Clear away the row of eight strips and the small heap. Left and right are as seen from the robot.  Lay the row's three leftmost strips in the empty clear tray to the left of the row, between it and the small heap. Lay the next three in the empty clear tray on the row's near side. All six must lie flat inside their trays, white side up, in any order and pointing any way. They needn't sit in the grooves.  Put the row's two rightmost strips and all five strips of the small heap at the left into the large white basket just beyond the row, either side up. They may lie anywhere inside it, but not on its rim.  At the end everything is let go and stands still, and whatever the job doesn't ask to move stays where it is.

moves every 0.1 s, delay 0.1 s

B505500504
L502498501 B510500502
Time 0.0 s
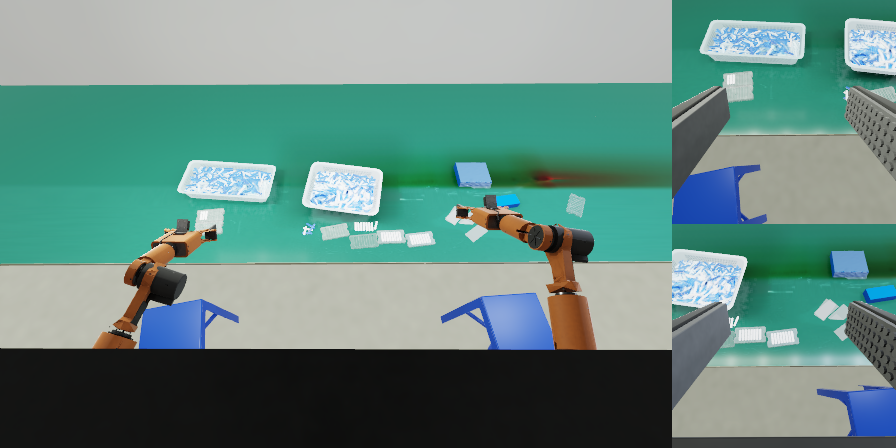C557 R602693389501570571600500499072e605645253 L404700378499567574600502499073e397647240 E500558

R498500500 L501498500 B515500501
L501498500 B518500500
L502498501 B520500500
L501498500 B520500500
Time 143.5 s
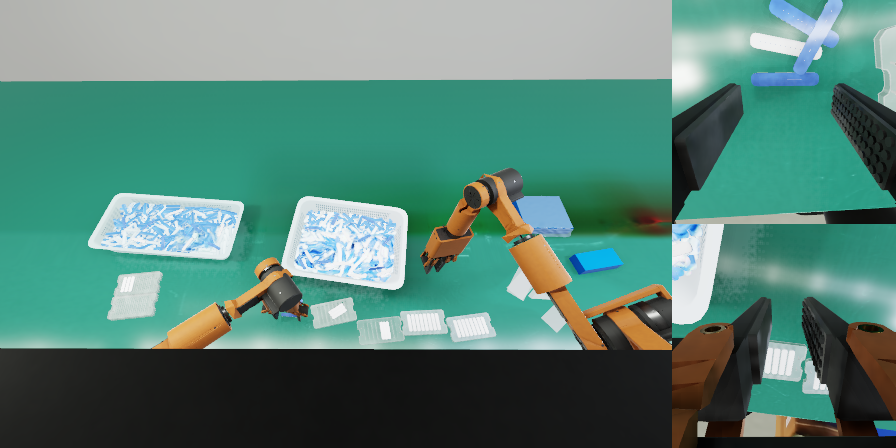C558 R568706346500600500598500520021e612637284 L468733320500600500600500493059e415647263 E500558

L500504500500498500500
L500502500
Le495499504
Le495499504
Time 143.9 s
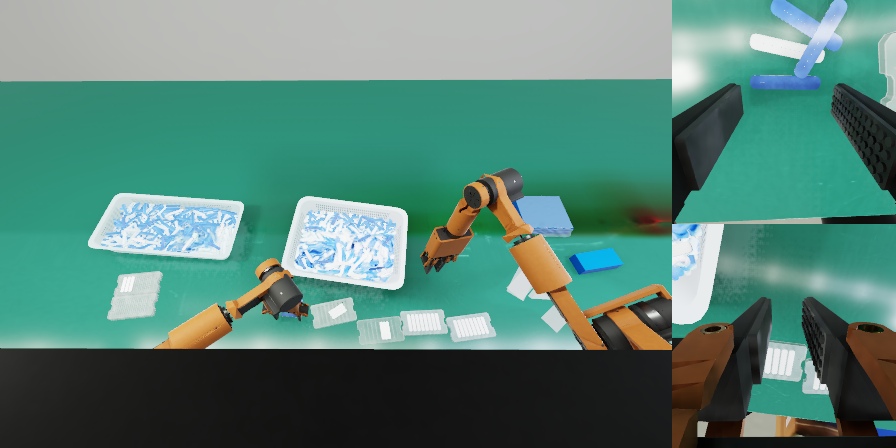C558 R568706346500600500598500520021e612637284 L468734320500600500600500495059e416647263 E500558

hold
hold
hold
hold
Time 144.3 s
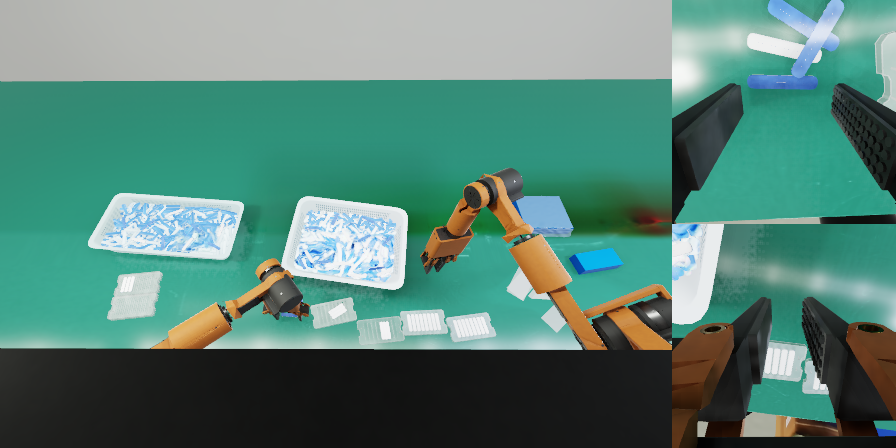C558 R568706346500600500598500520021e612637284 L469734320500600500600500495059e415647264 E500558

L501494502500506500500
L501488503500511500500
L502491505500512500496
L503497506500511500500
L503498506500510500500
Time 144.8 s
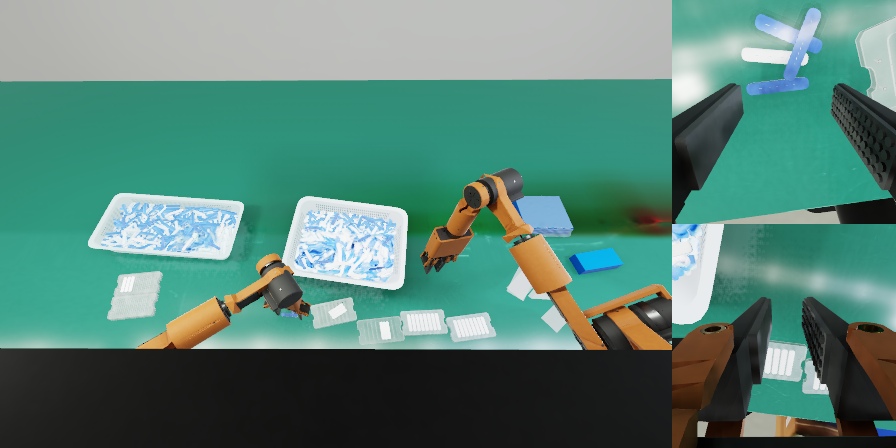C558 R568706346500600500598500520021e612637284 L470731321500600500598500478056e414646268 E500558

L502498504500507500500
L502499504500506500495e504499501
L502499504500507500495e505499500
L503499504500506500500
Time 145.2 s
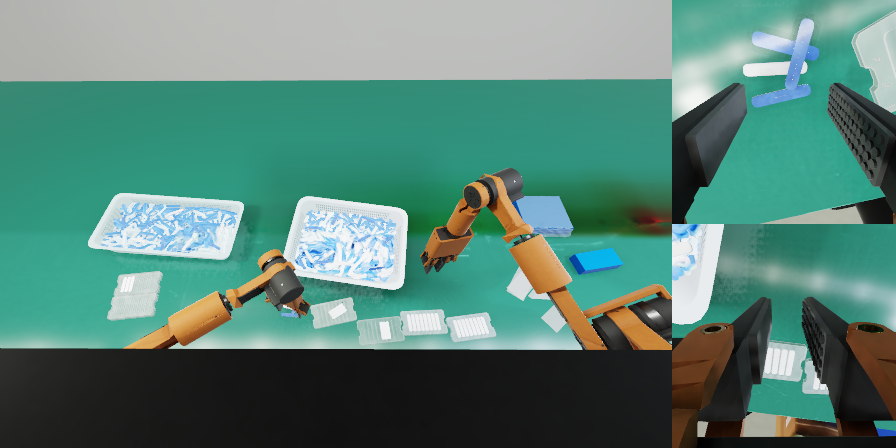C558 R568706346500600500598500520021e612637284 L470731323500600500595500468053e414645270 E500558

L502499504500507500500
L502499504500507500500
L501499503500504500500
L501501502500503500500e504501498
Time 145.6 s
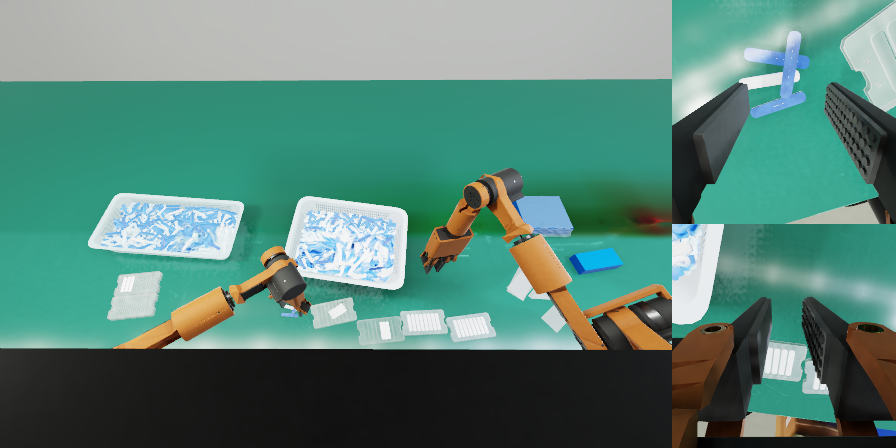C558 R568706346500600500598500520021e612637284 L471730325500600500591500459051e415644272 E500558

L501503501500505500500e505501497
L502503501500505500500
L501504502500505500500
L501504502500505500500
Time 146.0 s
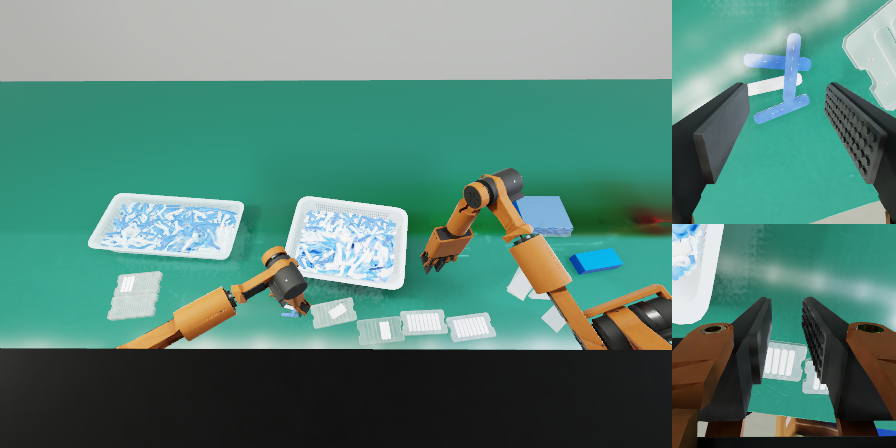C558 R568706346500600500598500520021e612637284 L471732325500600500588500452051e416644272 E500558

L501503502500505500500
L501503502500505500500
hold
Le503501496
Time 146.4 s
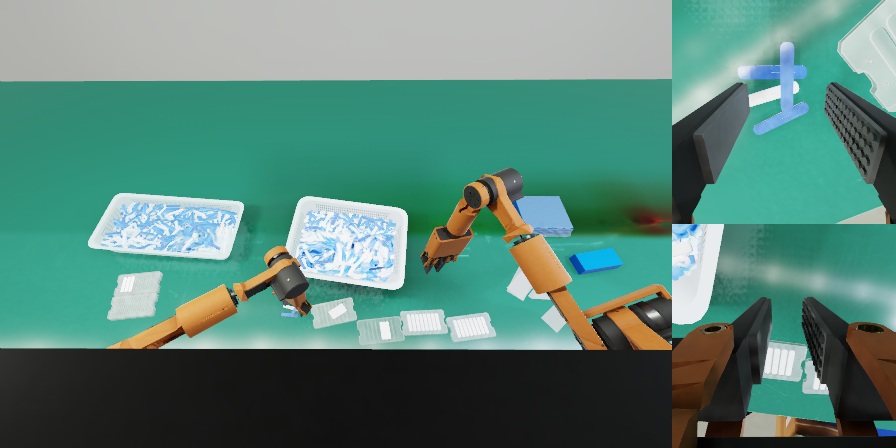C558 R568706346500600500598500520021e612637284 L472733326500600500584500446051e416643273 E500558

Le503501496
hold
hold
hold
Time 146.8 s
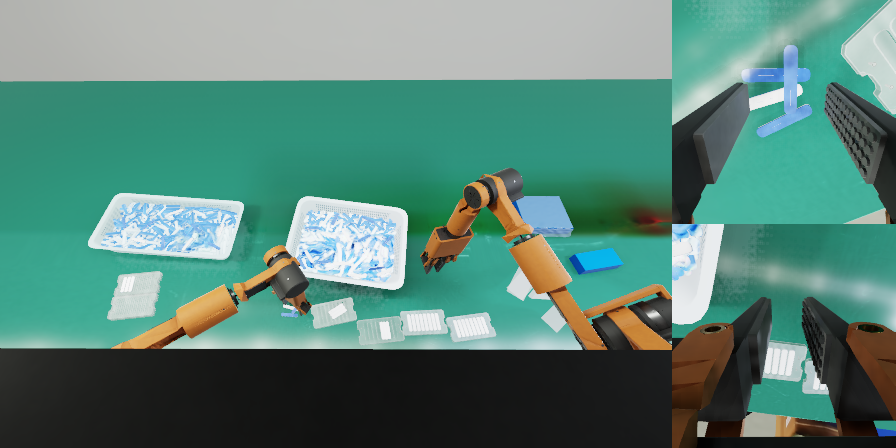C558 R568706346500600500598500520021e612637284 L472733327500600500584500446051e416644273 E500558

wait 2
L500499500500500500495
L501499499501500500495
L501500499501500500495
L500501499500500500495
L500500500500500500495
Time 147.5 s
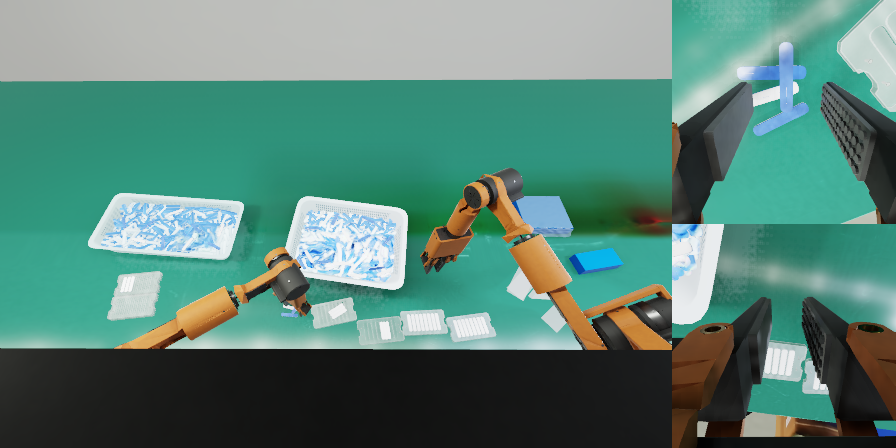C558 R568706346500600500598500520021e612637284 L472733326500600500584500446044e416644272 E500558

L500500499500500500495
L500501499500500500495
L500501500500500500495
L501500500500500500495
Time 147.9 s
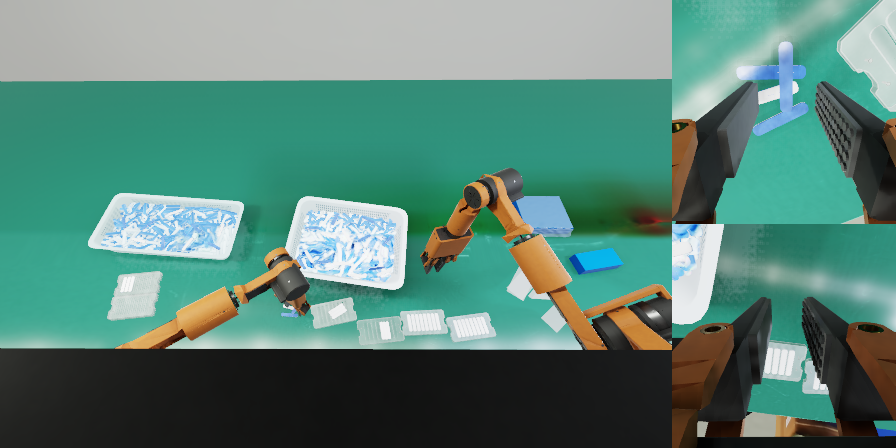C558 R568706346500600500598500520021e612637284 L472733326500600500584500446037e416644272 E500558

L501500500500500500495
L500502500500500500495
L500503500500500500495
L500502500500500500495e504501496
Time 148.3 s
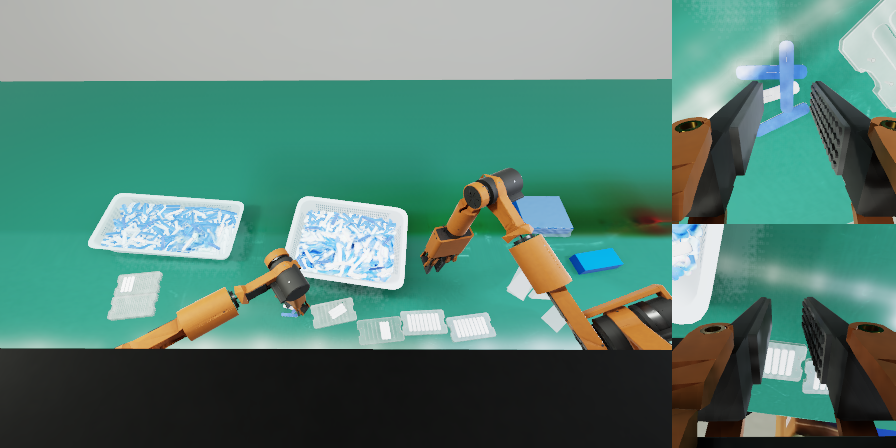C558 R568706346500600500598500520021e612637284 L472734326500600500584500446031e417644272 E500558

L500502500500500500495e503501496
L501503499
L500503500
L500503500
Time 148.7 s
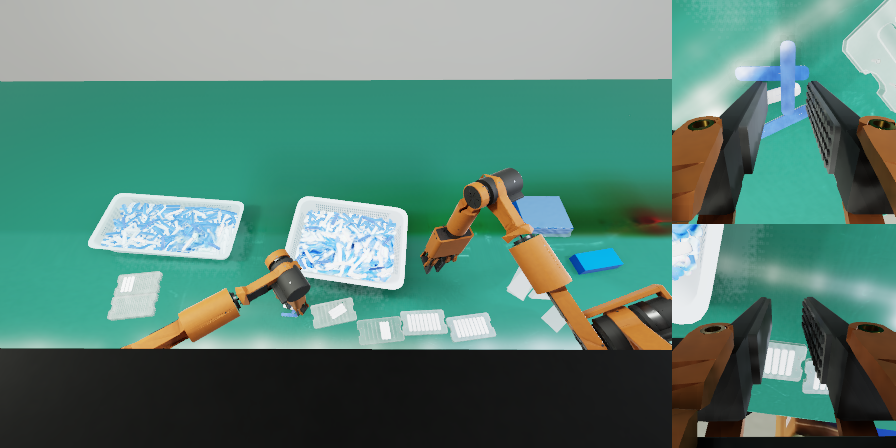C558 R568706346500600500598500520021e612637284 L472735326500600501584501446027e417644271 E500558

L500503500
L500500500
L500500500
hold
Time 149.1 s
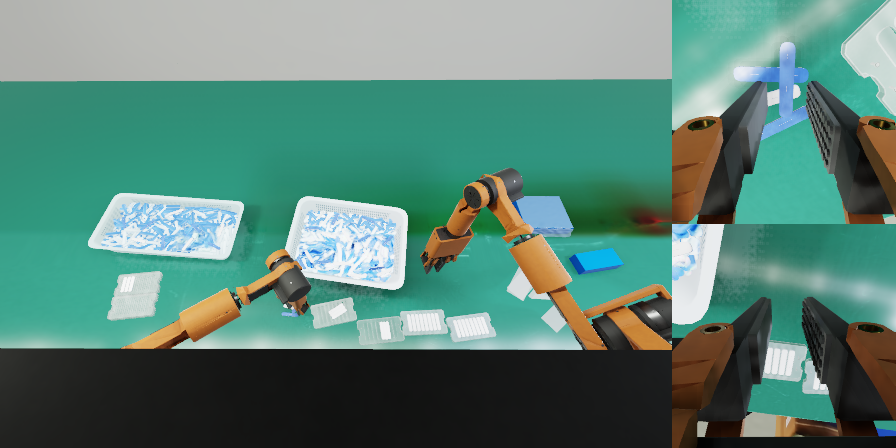C558 R568706346500600500598500520021e612637284 L472736326500600501584500446027e418644272 E500558

hold
L500500500500500500495
L500500500500500500495
L500500500500500500495
L500501499500500500495
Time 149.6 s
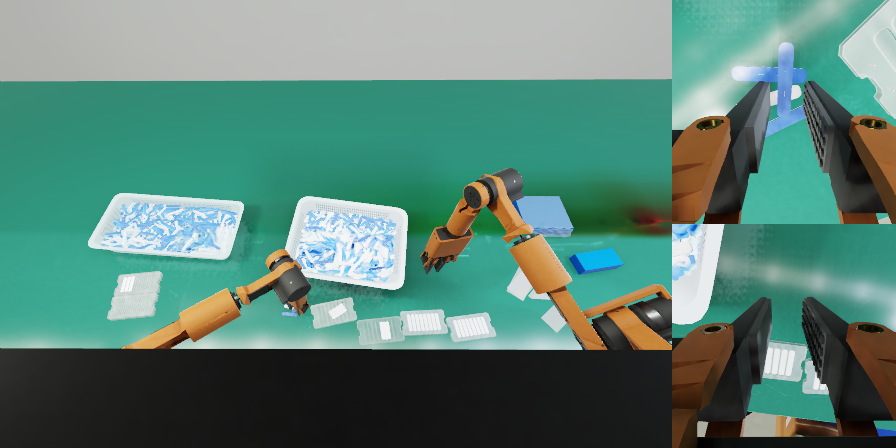C558 R568706346500600500598500520021e612637284 L473736326500600501584500446022e418644272 E500558

L500501499500500500495
L500500500500500500495
L500500500500500500495
L499501500500500500495
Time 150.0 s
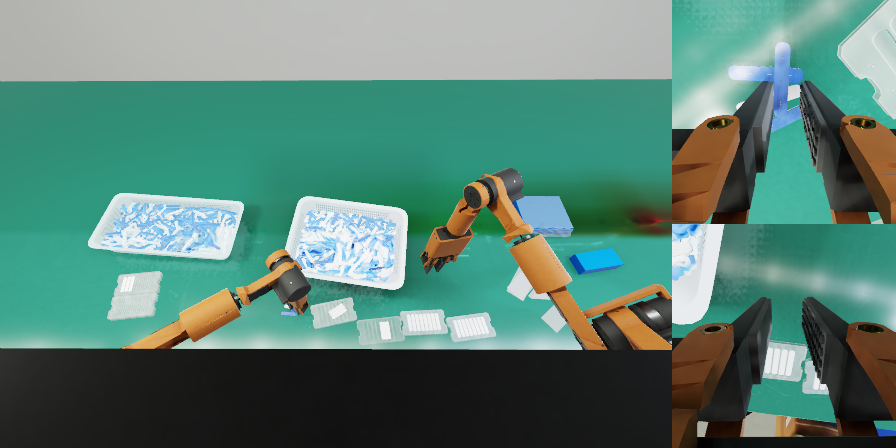C558 R568706346500600500598500520021e612637284 L473735326500600501584500446017e418644271 E500558

L500501500500500500495
L500500499500500500495
L500500499500500500495
L500501500500500500509
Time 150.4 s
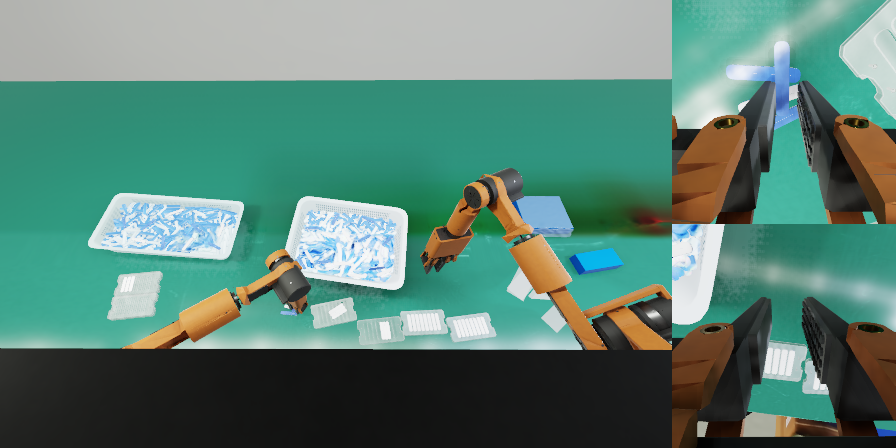C558 R568706346500600500598500520021e612637284 L472735326500600501584500446012e418644271 E500558

L500501500500500500495
L500501500500500500495
L500501499500500500495
L500500499500500500495
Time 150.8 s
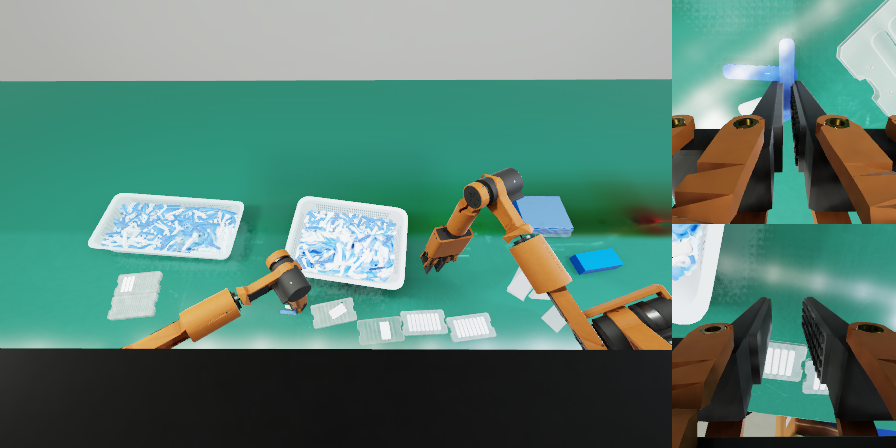C558 R568706346500600500598500520021e612637284 L473735326501600501584500446005e418644271 E500558

L499500500500500500495
hold
L496503497
hold
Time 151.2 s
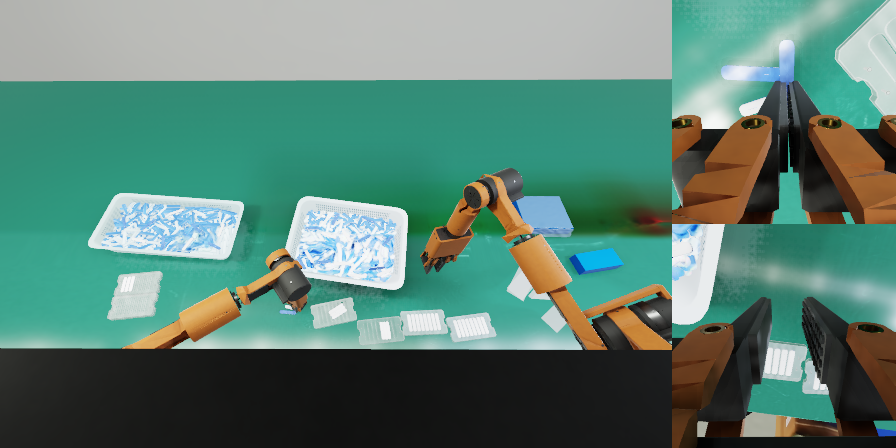C558 R568706346500600500598500520021e612637284 L473735327501600501584500446001e418644272 E500558

L499501498499500501509
hold
hold
hold
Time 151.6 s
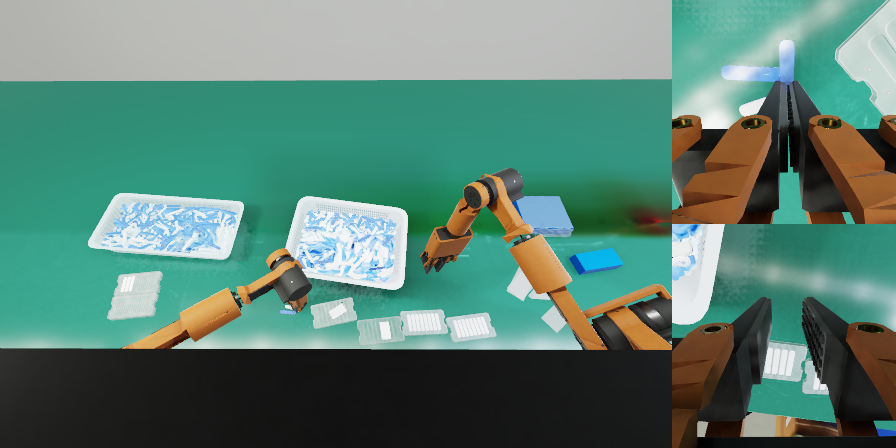C558 R568706346500600500598500520021e612637284 L473735327500600501584500446001e418644272 E500558

hold
L499490500
L499479500501500499500
L500466500
L500457500501500499500
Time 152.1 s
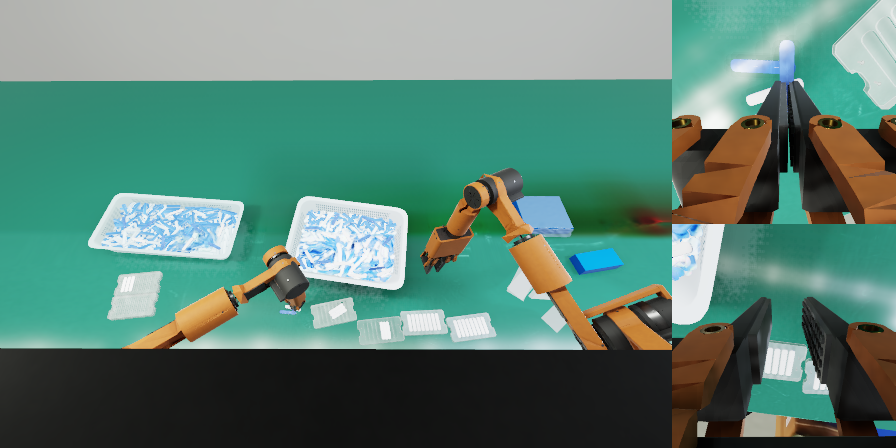C558 R568706346500600500598500520021e612637284 L472729326501600501584500446001e417644272 E500558

L503456510502500499500
L505456520
L504475519501500500500
L504494515
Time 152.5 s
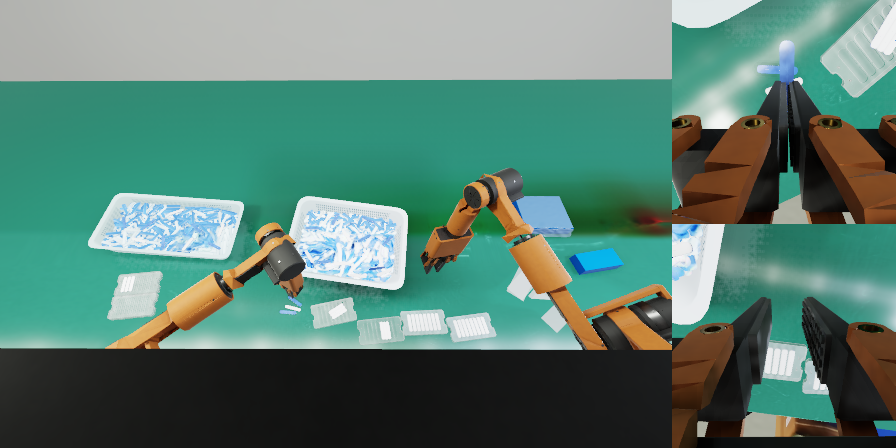C558 R568706346500600500598500520021e612637284 L473711331501600503584501446001e417643275 E500558

L504499513
L504499514501500499500
L504499514
L503499514
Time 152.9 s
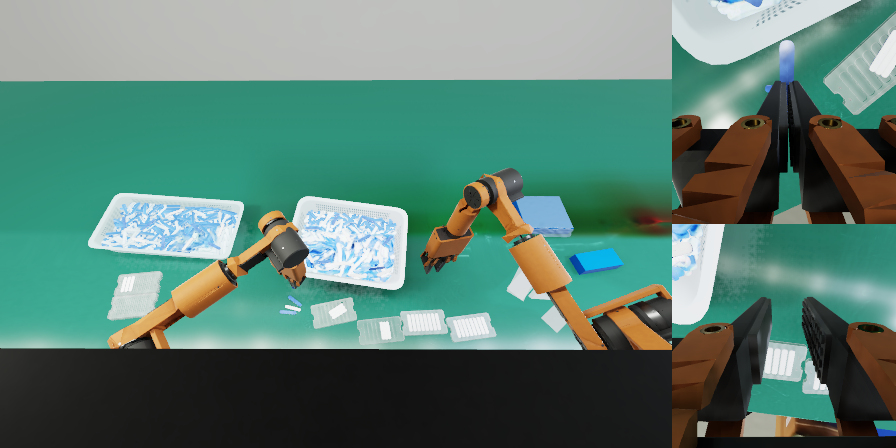C558 R568706346500600500598500520021e612637284 L474711337502600504584501446001e419640280 E500558

L504499514
L504499514
L502499508e496494511
L502499508e495494511
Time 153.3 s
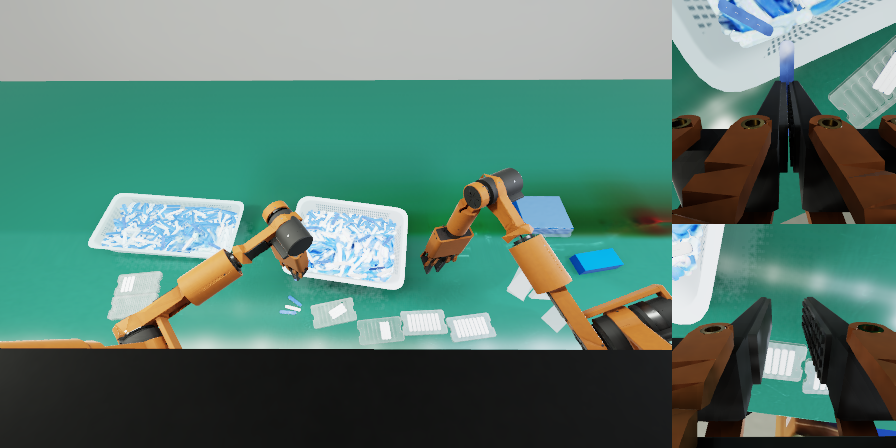C558 R568706346500600500598500520021e612637284 L476710342502600504584500446001e421638284 E500558

L503500512
L504499514
L504499514501500500500
L504499514
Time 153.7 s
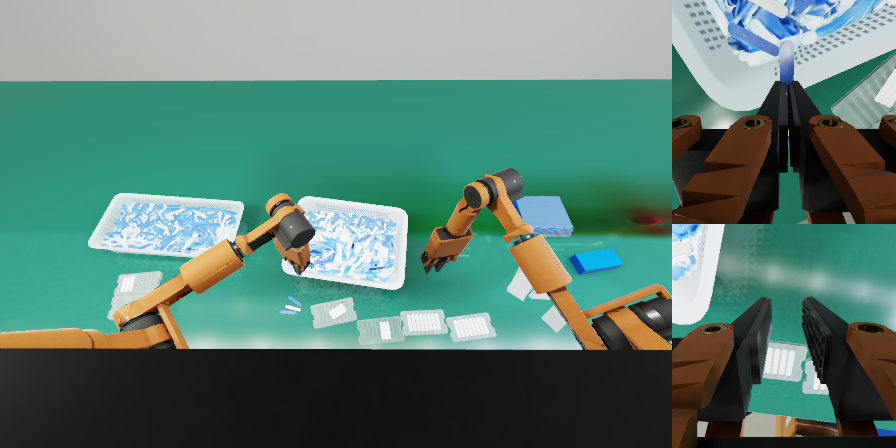C558 R568706346500600500598500520021e612637284 L477711347502600504584501446001e421635289 E500558

L503499513e499491513
L504499514e498491514
L504499515501501499500
L502499508
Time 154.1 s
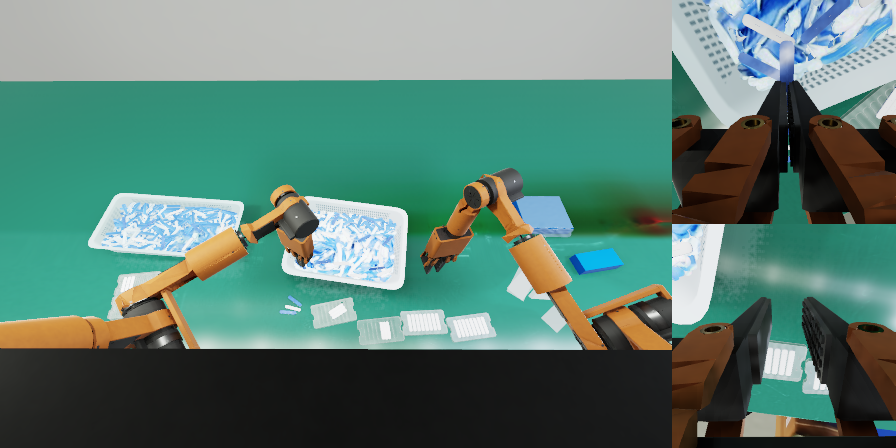C558 R568706346500600500598500520021e612637284 L478710354502600505584501446001e422631294 E500558

L502500507
L503501511
L504500514
L504500514
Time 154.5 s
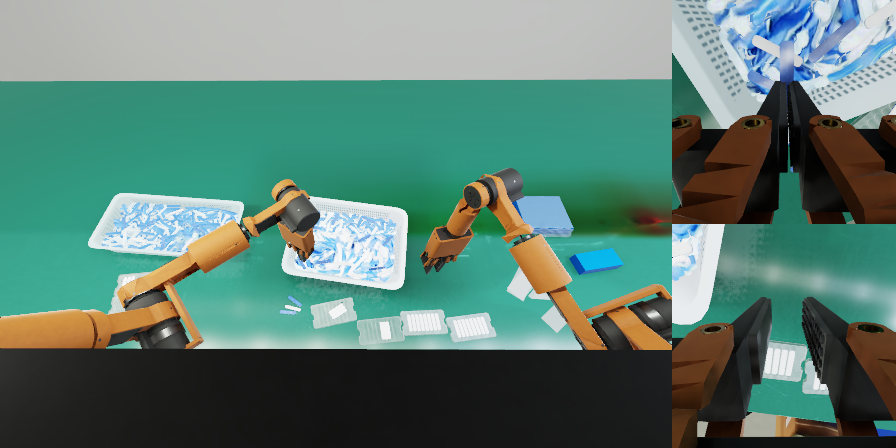C558 R568706346500600500598500520021e612637284 L479711358503600505584501446001e424628297 E500558

L504500512e501490512
L503501511e499490511
L502500511501500500500
L503500509
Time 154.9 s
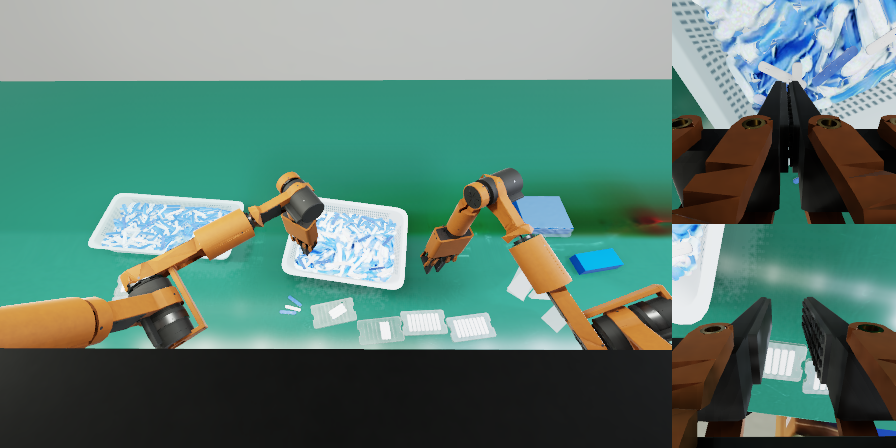C558 R568706346500600500598500520021e612637284 L481711362503600506584501446001e426625301 E500558

L502500507
L501503504
L501505502
L501505501
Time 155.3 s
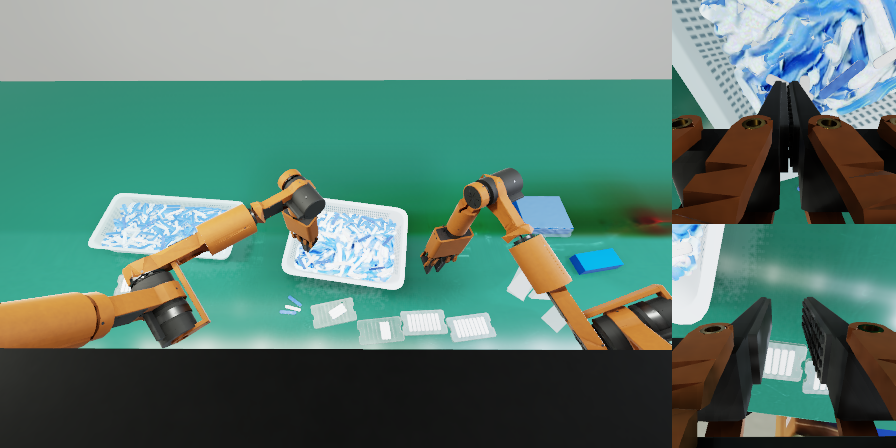C558 R568706346500600500598500520021e612637284 L481712365503600506584501446001e427623303 E500558

L500505500e496499502
L500505500501500499500e495499502
L501504501
L500504501
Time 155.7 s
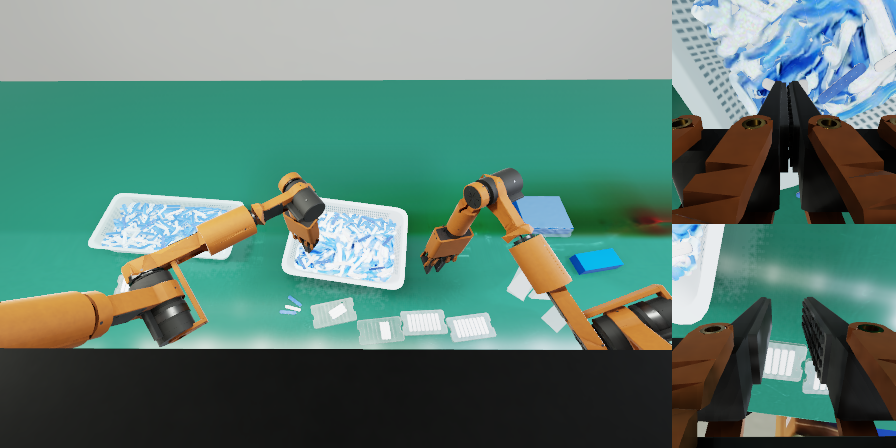C558 R568706346500600500598500520021e612637284 L481714365504600507584501446001e426623303 E500558

L500504501
L500504501
L500504500
L500504500
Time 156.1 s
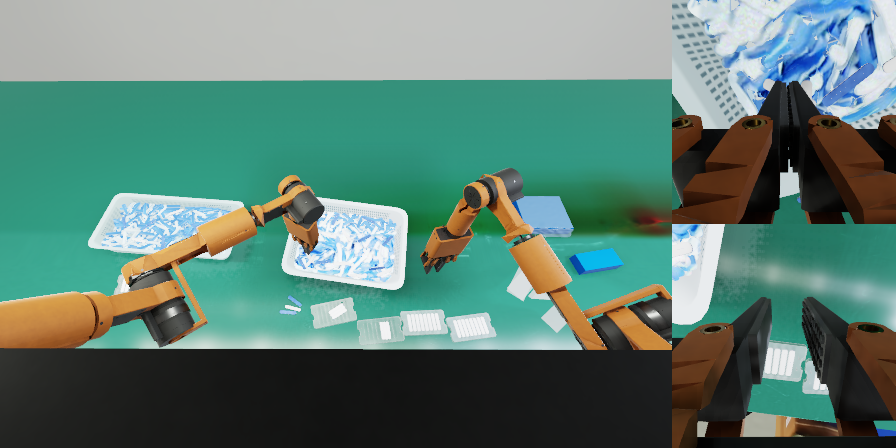C558 R568706346500600500598500520021e612637284 L481716365504600507584501446001e426623303 E500558

L500504501
L501504501
L501504500
L500503500
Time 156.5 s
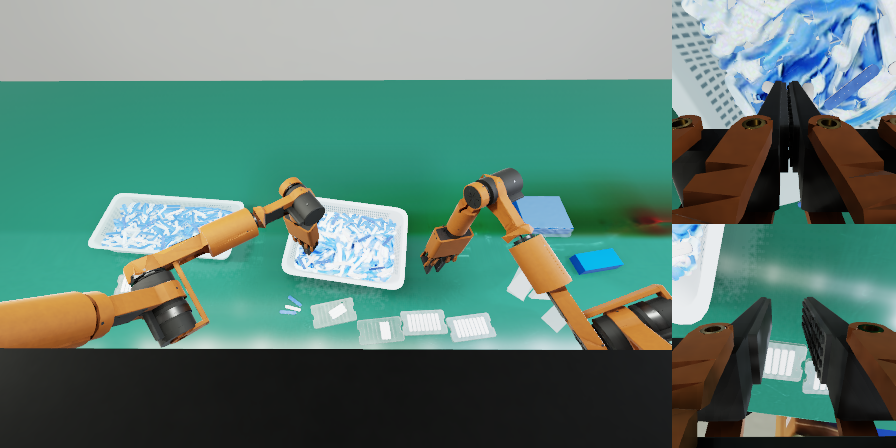C558 R568706346500600500598500520021e612637284 L481718365504600507584501446001e427623303 E500558

hold
hold
hold
hold
L500500500500500500519
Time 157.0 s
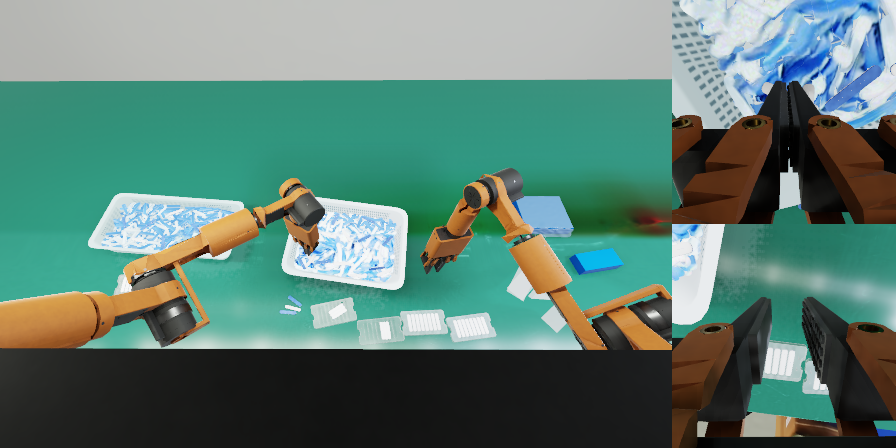C558 R568706346500600500598500520021e612637284 L481719365504600507584501446001e427623303 E500558

L500499500500500500519
L500496500500500500515
L500494500500500500505
L500490500500505500500
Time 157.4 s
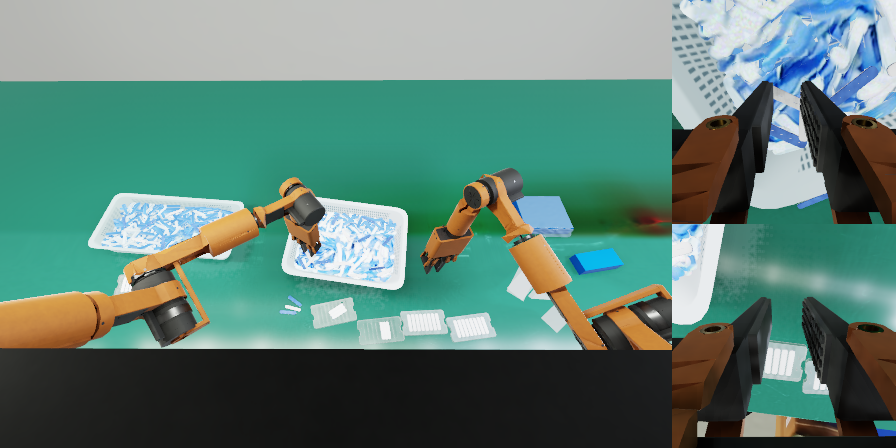C558 R568706346500600500598500520021e612637284 L482718365504600507584501446019e427623303 E500558

L500486501500510500500
L499485498500513501500
L498485494500516501500
L497492490499513501506
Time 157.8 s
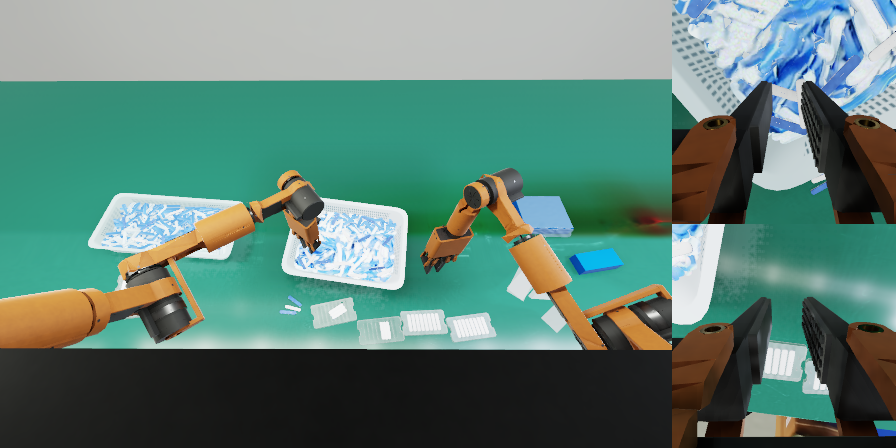C558 R568706346500600500598500520021e612637284 L482711364505600506571501430020e424622304 E500558

L496499488499508501506
L497501487500508501500
L497501486500509500500e496512488
L497501491500505500500e500511488
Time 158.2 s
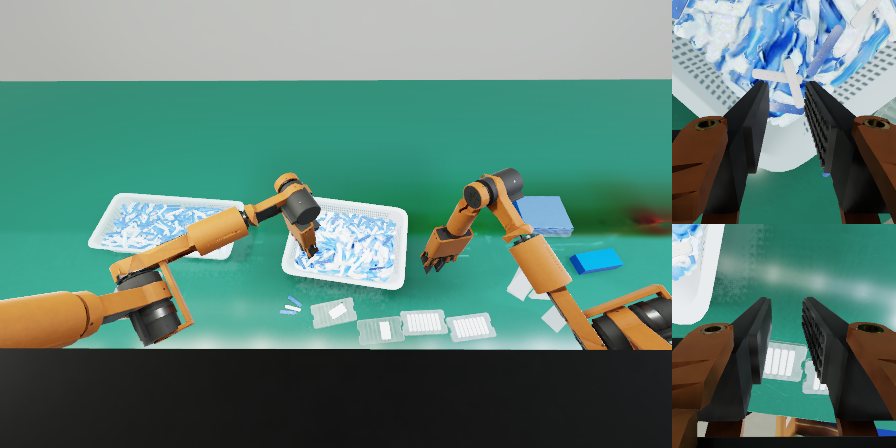C558 R568706346500600500598500520021e612637284 L481711360504600506562502421024e421624303 E500558

L497502491500504501506
L497502488500507501506
L497501487499508500500
L496502486499508500500
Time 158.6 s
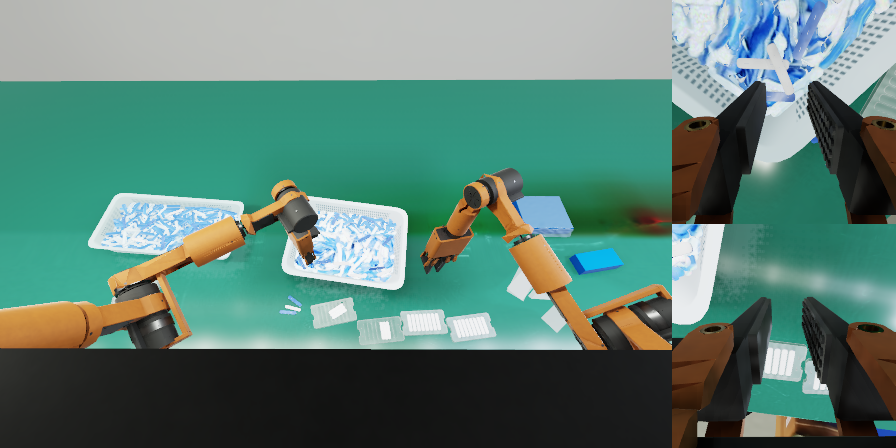C558 R568706346500600500598500520021e612637284 L479711354504600504553501415029e419628299 E500558

L497502489500506500500e500510488
L498502489500506501505e503511486
L498502486500506501505
L497501487500507500500
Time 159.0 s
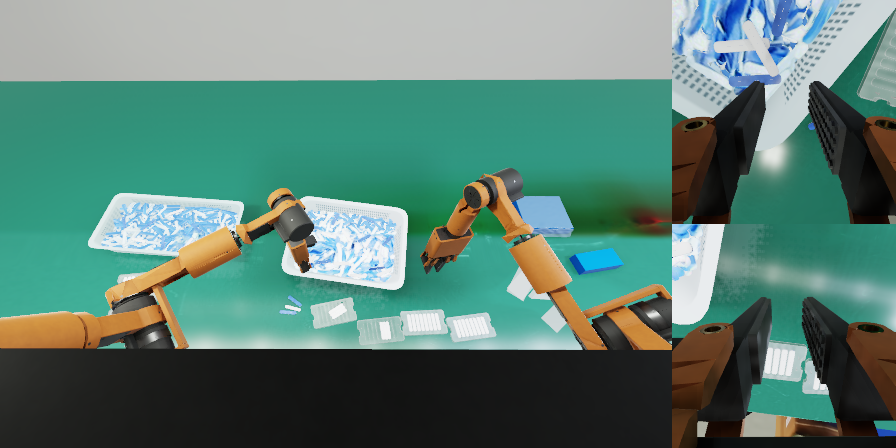C558 R568706346500600500598500520021e612637284 L478712350504600504545502411031e418631295 E500558

L496502487499508500500
L496502490499506501500e501508489
L498501489500506501506e503509486
L498502486500507500506
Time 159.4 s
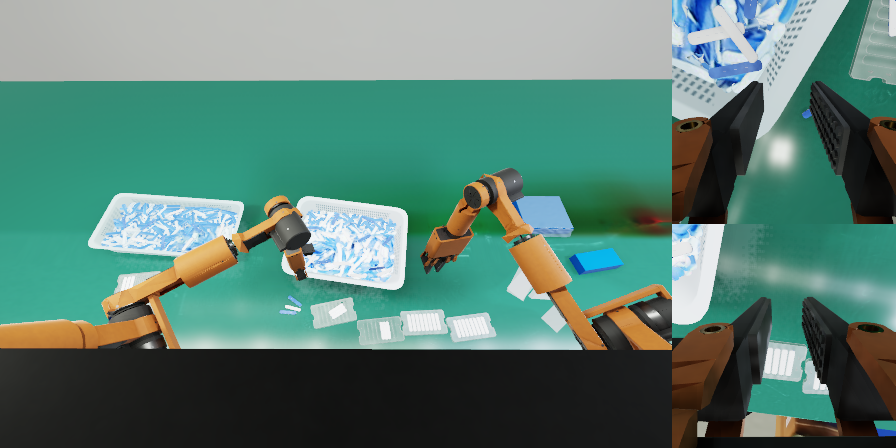C558 R568706346500600500598500520021e612637284 L477713344504600503534502406034e415634291 E500558

L497502486500508500500
L496502486500507501500
L497502489499505501500e503507488
L497502490499506500505e504508486
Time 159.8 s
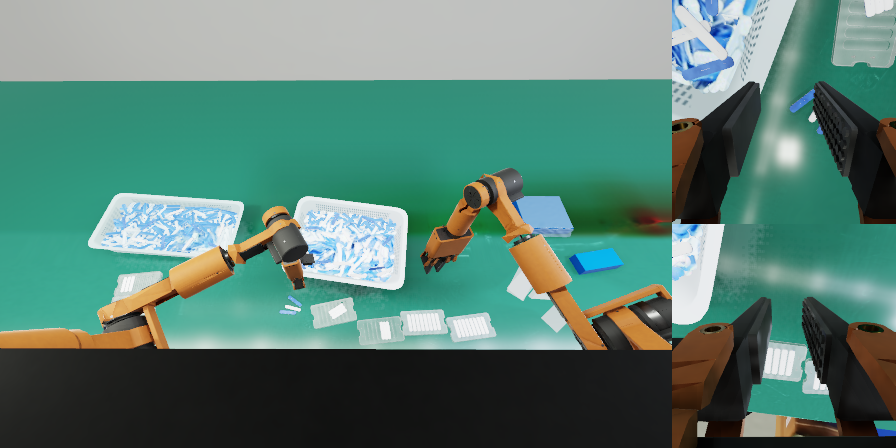C558 R568706346500600500598500520021e612637284 L476714340503600503524502403036e414636288 E500558

L498502487500507500505
L497502486500508501500
L496502486500508501500
L498501489500506500500e503507486
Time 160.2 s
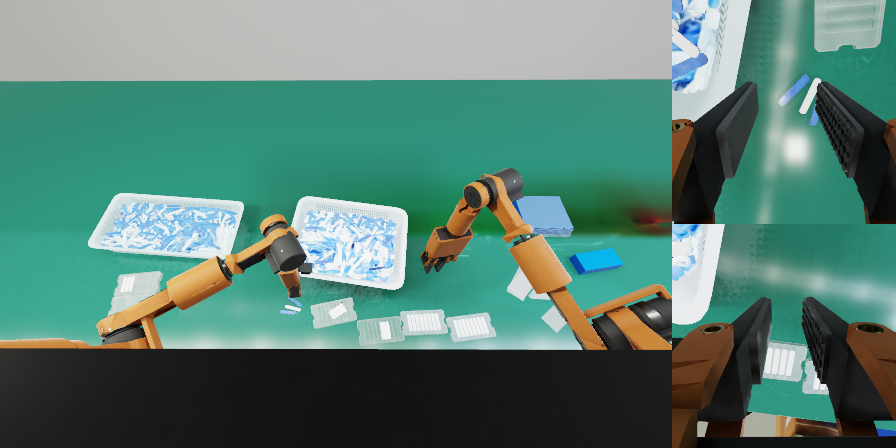C558 R568706346500600500598500520021e612637284 L475714334503600502513502401040e413639284 E500558

L498503490499507500506e505508485
L498506488499508500506
L497506488500509501500
L497505489500508501500
